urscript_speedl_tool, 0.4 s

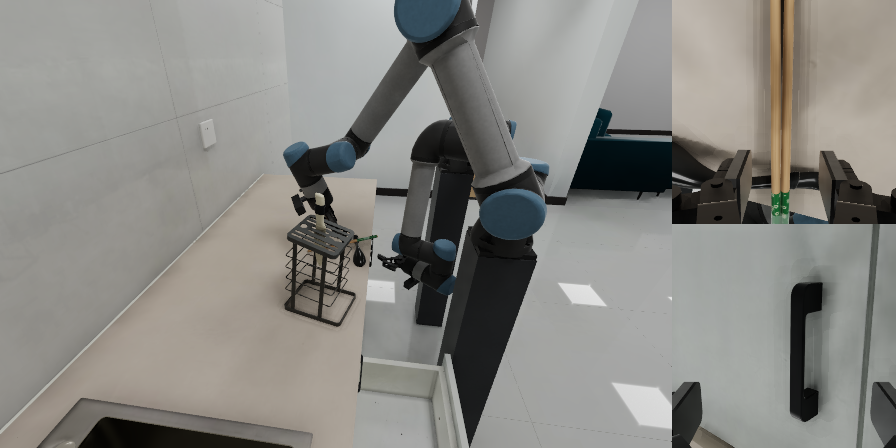R 207 732 1104, -66 0 75, -75 1 -66, 85. L 0 509 896, 39 92 10, -25 0 97, 36. Camera 952, 0 48 88, 100 0 0

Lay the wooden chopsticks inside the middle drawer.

speedl(in_tool([0.000, 0.000, 0.000, 0.00, 0.00, 0.00]), a=5) # right
rq_move(0) # right
speedl(in_tool([0.003, -0.005, 0.069, 0.01, -0.01, 0.01]), a=5) # left
rq_move(147) # left
